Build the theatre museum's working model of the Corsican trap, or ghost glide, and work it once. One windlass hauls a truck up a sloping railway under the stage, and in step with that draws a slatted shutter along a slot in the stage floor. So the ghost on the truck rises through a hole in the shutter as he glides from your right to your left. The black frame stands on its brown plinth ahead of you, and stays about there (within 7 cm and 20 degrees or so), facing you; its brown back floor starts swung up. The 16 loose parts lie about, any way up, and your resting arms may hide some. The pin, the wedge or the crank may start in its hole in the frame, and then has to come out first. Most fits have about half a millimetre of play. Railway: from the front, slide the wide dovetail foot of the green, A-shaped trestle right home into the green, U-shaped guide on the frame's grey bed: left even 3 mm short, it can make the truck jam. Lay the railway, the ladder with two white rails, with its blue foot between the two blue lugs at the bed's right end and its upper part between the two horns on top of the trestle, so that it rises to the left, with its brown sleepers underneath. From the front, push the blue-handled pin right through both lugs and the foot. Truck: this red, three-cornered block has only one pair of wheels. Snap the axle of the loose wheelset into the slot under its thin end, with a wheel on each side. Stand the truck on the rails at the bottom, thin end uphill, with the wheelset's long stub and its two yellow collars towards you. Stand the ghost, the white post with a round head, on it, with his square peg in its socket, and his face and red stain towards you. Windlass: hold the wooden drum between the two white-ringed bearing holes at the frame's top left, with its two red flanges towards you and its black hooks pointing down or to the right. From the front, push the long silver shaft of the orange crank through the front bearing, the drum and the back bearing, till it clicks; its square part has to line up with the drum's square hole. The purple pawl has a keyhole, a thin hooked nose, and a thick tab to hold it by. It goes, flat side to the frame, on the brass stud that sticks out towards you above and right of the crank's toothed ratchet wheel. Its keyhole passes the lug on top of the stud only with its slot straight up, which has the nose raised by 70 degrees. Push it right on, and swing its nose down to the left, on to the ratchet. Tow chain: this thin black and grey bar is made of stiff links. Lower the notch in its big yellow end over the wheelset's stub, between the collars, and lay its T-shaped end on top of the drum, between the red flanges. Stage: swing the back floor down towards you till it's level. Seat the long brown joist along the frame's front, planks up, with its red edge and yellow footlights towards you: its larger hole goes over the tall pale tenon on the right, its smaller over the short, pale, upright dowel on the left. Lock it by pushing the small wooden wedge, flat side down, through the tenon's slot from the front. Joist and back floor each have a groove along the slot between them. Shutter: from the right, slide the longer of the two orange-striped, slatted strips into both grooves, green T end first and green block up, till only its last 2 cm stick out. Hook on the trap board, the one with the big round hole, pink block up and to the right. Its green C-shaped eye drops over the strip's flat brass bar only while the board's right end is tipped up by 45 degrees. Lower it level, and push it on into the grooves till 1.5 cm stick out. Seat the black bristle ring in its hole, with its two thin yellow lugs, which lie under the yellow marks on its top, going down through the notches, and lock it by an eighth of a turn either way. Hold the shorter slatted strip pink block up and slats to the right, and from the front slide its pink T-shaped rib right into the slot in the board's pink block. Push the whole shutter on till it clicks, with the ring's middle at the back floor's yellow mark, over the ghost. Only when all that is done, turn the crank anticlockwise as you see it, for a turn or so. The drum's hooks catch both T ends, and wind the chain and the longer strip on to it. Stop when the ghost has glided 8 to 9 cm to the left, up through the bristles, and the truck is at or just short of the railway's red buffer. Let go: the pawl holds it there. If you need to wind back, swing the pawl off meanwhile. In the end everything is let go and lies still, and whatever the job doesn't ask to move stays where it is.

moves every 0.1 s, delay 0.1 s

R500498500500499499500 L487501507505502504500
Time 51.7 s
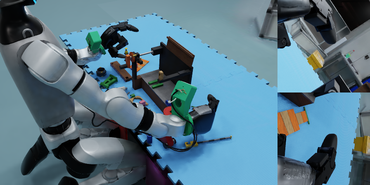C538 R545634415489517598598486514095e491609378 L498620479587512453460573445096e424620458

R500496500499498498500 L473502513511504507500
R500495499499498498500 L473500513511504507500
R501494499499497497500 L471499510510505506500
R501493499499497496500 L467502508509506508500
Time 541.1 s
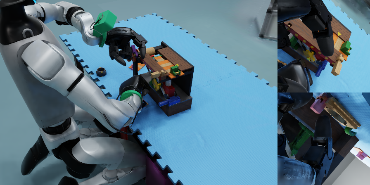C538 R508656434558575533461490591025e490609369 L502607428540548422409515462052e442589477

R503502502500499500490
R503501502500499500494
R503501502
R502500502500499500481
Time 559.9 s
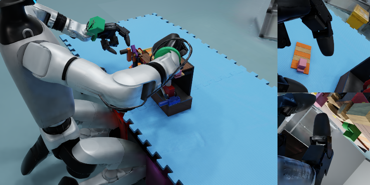C538 R533613423559576529465491593015e498581359 L487631486553562443417528452051e415591482

L471530513504500514500
L469529513504500515500
L469528512503500515500
L470526510502500513500
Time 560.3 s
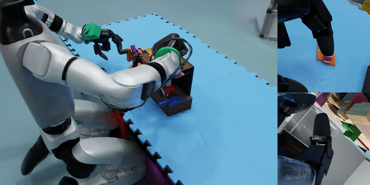C538 R533613423559576529465491593015e498581359 L479639489544571445413518454051e413591482

L473522508501500512500
L477518507501500510500
L484512506501500507500
L486511505501499506500
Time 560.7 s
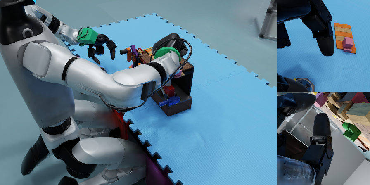C538 R533613423559576529465491593015e498581359 L471646491533577446411507456051e412591481

L486509505501499506500
L486509504500499506500
L486509505500499506500
L487509505500499505500
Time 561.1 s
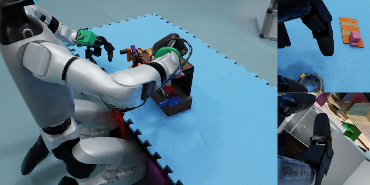C538 R533613423559576529465491593015e498581359 L469649491530579446410503456051e411592481

L488508504501499505500
L489507504501499504500
L489507503500499504500
L491505504500499503500
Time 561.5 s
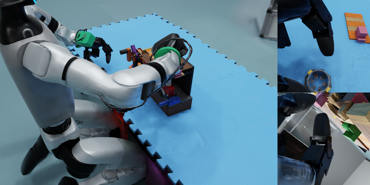C538 R533613423559576529465491593015e498581359 L466650492527580446410501456051e411592481

L493504503
L495503502
L495503502
L495503502
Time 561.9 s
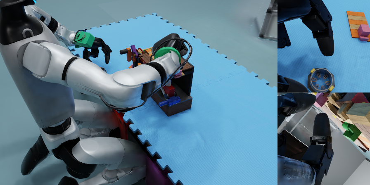C538 R533613423559576529465491593015e498581359 L466651492526580446410500456051e411592481

L495503502
L496502502
L498501501
hold
hold
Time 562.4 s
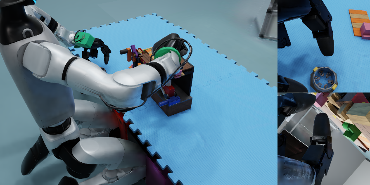C538 R533613423559576529465491593015e498581359 L465652492525580446410499456051e411592481

hold
L501504498
L502507496
L502506496
L502506496
L503507496
L503506496
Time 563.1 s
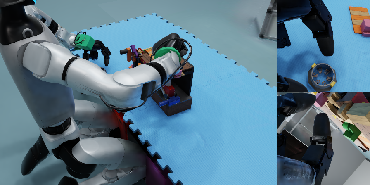C538 R533613423559576529465491593015e498581359 L466654490526580446410499456051e411593481

L502506497
L501506497
L502506496501500500489
L502504497501500500489
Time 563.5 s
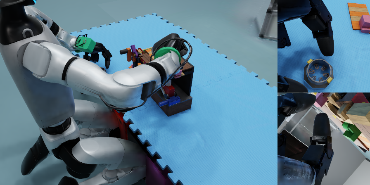C538 R533613423559576529465491593015e498581359 L466655489526580446411499455049e412595480

L501503498501500500491
L501503497
L501503497500501500460
L501502498500501500460
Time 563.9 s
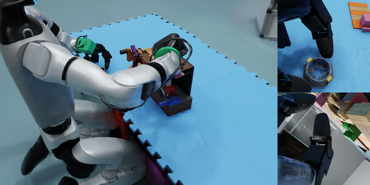C538 R533613423559576529465491593015e498581359 L466656489526581447411499455032e412595480

L501501498500501500472
L501501498500501501472
L501501498500501501472
hold
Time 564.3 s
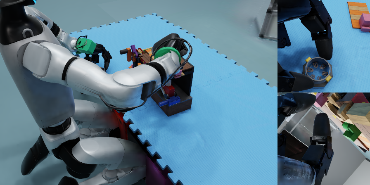C538 R533613423559576529465491593015e498581359 L466656489526581447411499455032e412595480

hold
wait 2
L499493499
L499485499
L504482490496501497490
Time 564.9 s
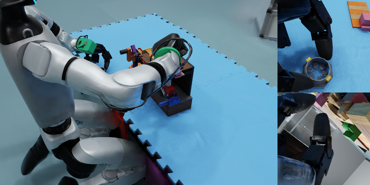C538 R533613423559576529465491593015e498581359 L465655489523582447410497456032e412594481

L511481481492501493490
R496496503503500505500 L516485471487502491490
R492493507505501509500 L517487467485503490490
R492492507505501509500 L514490473487502491490
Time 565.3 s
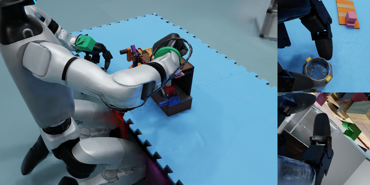C538 R532612423556577530467487593015e498581359 L469651480526573437409497459032e411593481

R492493508504501508540 L513488471487502491490
R491494508504500508540 L514486469485502490490
R492494507504500508533 L514486470486502490490
R491493507504499508520 L514484470485502490490
